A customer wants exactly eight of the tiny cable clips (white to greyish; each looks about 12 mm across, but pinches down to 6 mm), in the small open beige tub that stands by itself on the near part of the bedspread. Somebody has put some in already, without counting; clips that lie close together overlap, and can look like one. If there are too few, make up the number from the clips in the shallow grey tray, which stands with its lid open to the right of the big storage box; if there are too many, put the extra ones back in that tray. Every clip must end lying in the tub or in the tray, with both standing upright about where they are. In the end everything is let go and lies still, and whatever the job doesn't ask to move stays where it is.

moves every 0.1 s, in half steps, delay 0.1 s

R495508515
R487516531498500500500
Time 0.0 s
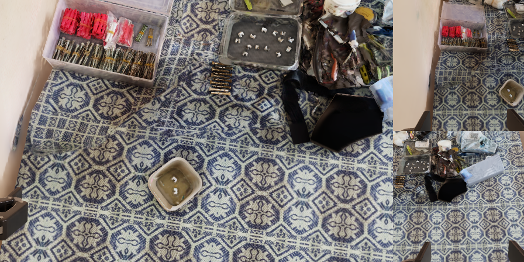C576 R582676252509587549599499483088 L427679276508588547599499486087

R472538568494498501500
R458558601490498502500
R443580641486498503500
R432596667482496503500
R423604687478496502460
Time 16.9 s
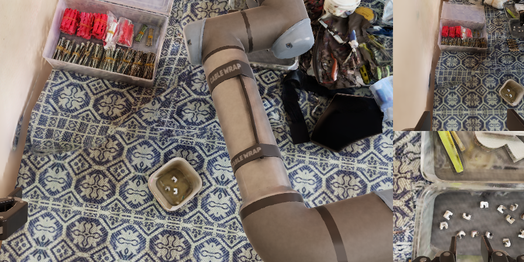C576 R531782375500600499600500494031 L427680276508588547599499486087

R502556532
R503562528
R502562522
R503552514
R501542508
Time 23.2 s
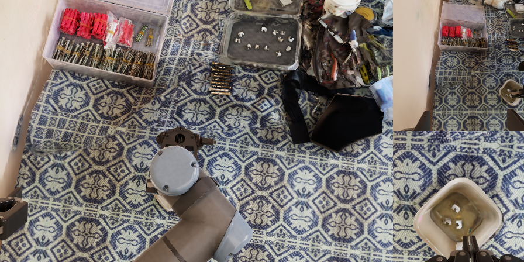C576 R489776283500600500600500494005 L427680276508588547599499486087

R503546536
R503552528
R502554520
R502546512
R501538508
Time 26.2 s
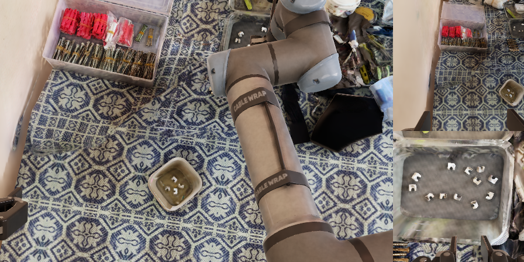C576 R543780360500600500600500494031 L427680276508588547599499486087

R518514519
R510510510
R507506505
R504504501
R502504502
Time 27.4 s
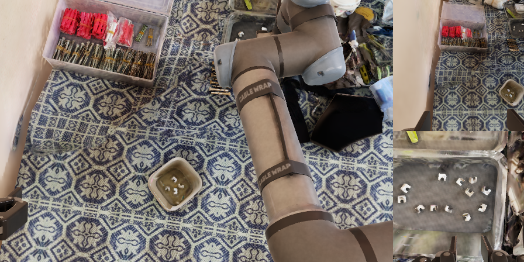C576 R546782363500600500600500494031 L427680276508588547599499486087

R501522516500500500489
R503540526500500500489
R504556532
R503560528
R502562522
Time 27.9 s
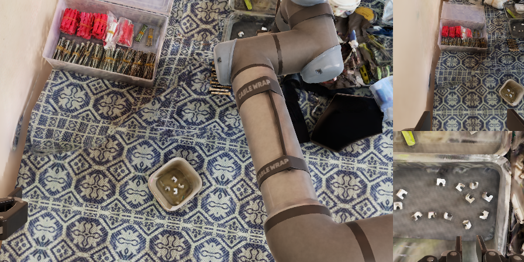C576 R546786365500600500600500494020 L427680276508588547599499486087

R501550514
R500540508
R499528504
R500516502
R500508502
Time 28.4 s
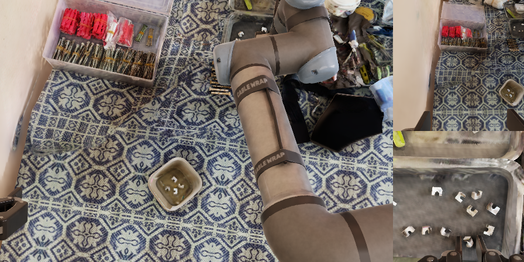C576 R547793367500600500600500494020 L427680276508588547599499486087

R500504502
R500504500500500500480
R500502500500500500480
R500484500500500500480
R500466500
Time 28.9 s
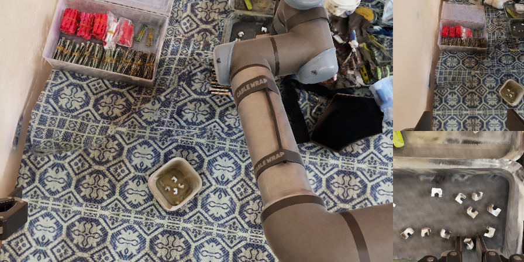C576 R547794368500600500600500494015 L427680276508588547599499486087

R499436492500500500490
R499404486500500500495
R498406476502500500495
R497420464500500500495
R496446468
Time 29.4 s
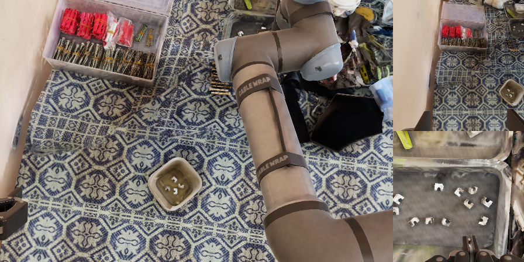C576 R547786366500600500600500494006 L427680276508588547599499486087

R496466476
R497480486
R497488493
R497490496
R498492498
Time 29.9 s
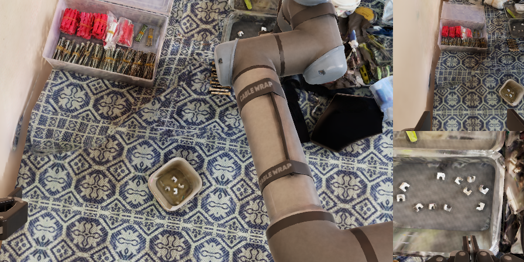C576 R546781363500600499600500494006 L427680276508588547599499486087

R498494500
hold
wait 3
R490496490
R481490477500496500495
R455476445500490500495
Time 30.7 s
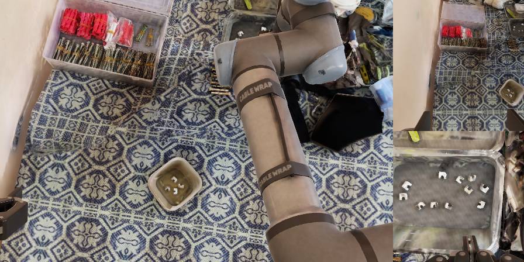C576 R546780362500600499600500494006 L427680276508588547599499486087

R434464419500482500495
R407458385500470500495
R386454358500462500495
R370462339500452500495
R361468324502446500495
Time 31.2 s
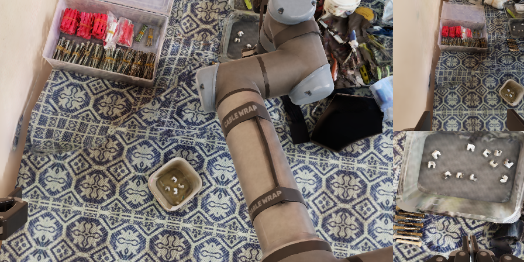C576 R535775349500600499600500505005 L427680276508588547599499486087

R356480319502440500495
R356488315500438500495
R355498313500438500495
R355504313500438500495
R361512322500444500495
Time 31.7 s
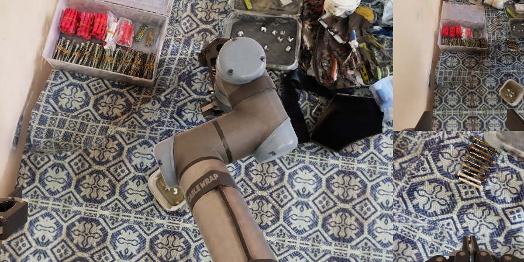C576 R513771323500600500594500534005 L427680276508588547599499486087

R367516330500448500495
R382520349500458500495
R395524363500466500495
R412524386500476500495
R425524404500484500495
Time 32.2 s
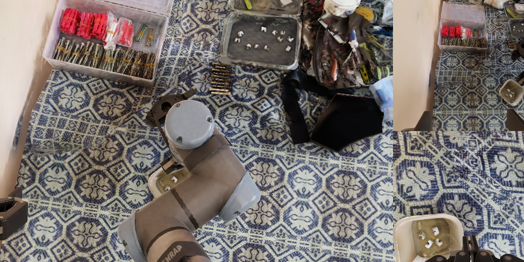C576 R493773299500600500582500557005 L427680276508588547599499486087

R443520425500490500495
R459516443
R475510462
R486506478
R492504487
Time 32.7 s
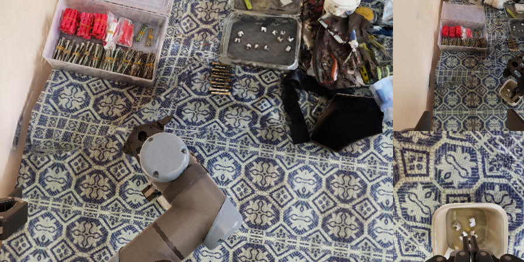C576 R485776288500600500579500561005 L427680276508588547599499486087

R497502494
R499502496
hold
hold
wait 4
R494508509
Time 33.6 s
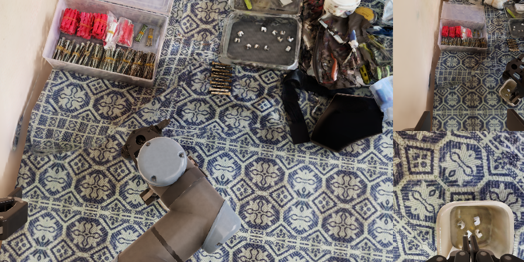C576 R484776287500600500579500561005 L427680276508588547599499486087

R487516517
R482532524
R479546528
R484552521
R489554516
R494546509
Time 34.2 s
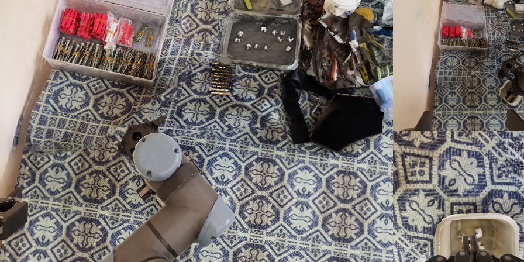C576 R482781289500600500579500561005 L427680276508588547599499486087

R497538507
R499526504500500500514
R500518502500500500509
R502494500500500500509
R502474500500500500509
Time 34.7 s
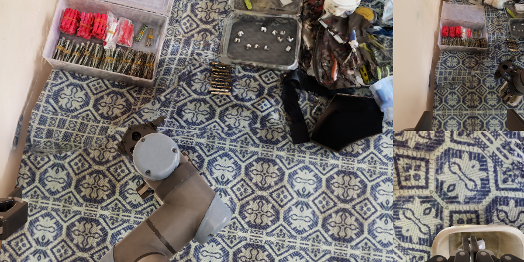C576 R481786290500600500579500561008 L427680276508588547599499486087

R507442507
R513412514
R535410546500500500518
R559414575500500500518
R590438613500500500518
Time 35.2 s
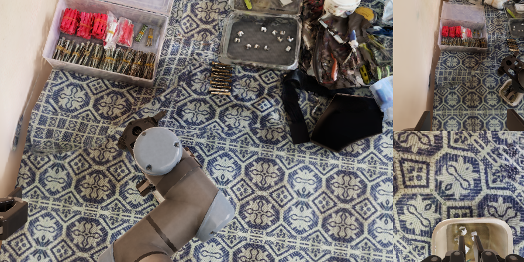C576 R483777292500600500579500561014 L427680276508588547599499486087

R617458645500500500518
R635478666500500500507
R645492678
R651498686
R653502689
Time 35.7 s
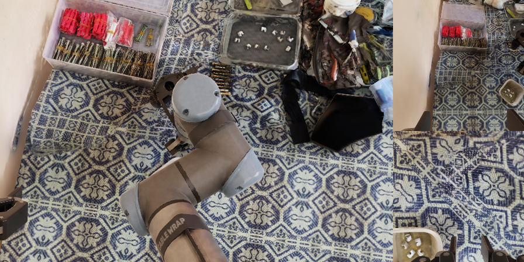C576 R499771314500600500579500561032 L427680276508588547599499486087

R655508689
R655514689
R649526680
R644536671
R628544653
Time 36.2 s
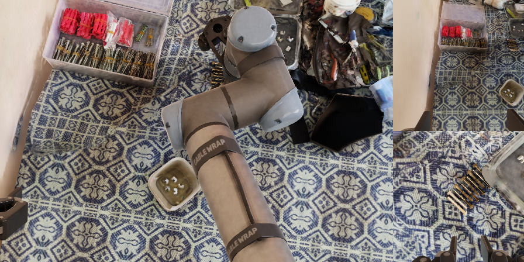C576 R522772342500600500579500561031 L427680276508588547599499486087

R615550635
R594550613
R580548593
R560540570
R546532552
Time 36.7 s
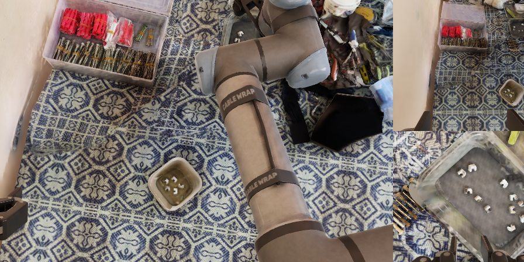C576 R538778362500600500579500561031 L427680276508588547599499486087

R531522535
R520516521
R510510510
R507508505
R504506501
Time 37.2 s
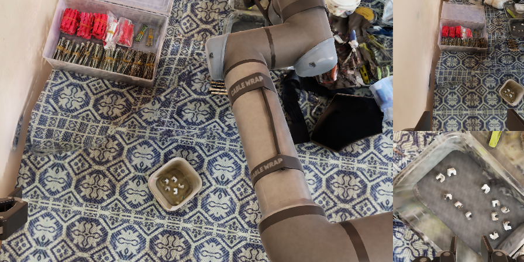C576 R542781367500600500579500561031 L427680276508588547599499486087

R502504502
R502504500
hold
hold
hold
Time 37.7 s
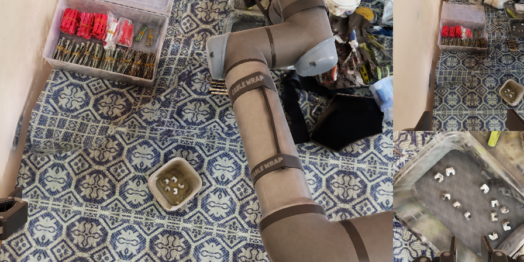C576 R542782367500600500579500561031 L427680276508588547599499486087

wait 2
R495510507500500500489
R490522514500500500489
R486542521500500500489
R480556526
R482560522
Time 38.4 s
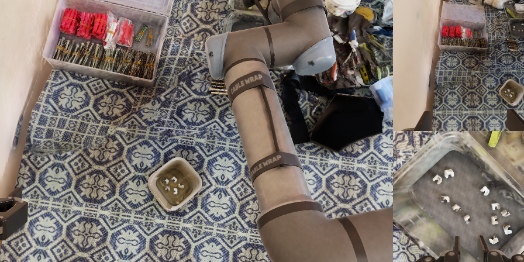C576 R542785368500600500579500561022 L427680276508588547599499486087

R487562517
R490550510
R493540505
R494526503
R496516503
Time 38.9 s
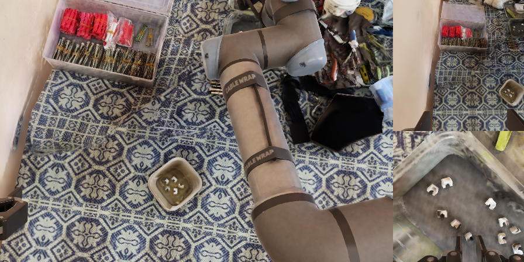C576 R540793370500600500579500561020 L427680276508588547599499486087

R498510500
R498506500
R498504500500500500480
R498504500500500500480
R498486500500500500480
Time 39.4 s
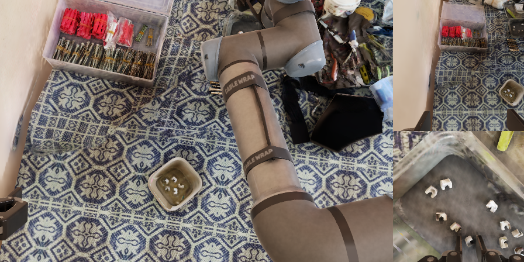C576 R540794371500600500579500561020 L427680276508588547599499486087

R498468500
R505436493500500498491
R510404488500500500495
R517404481502500500495
R522418474502500500495
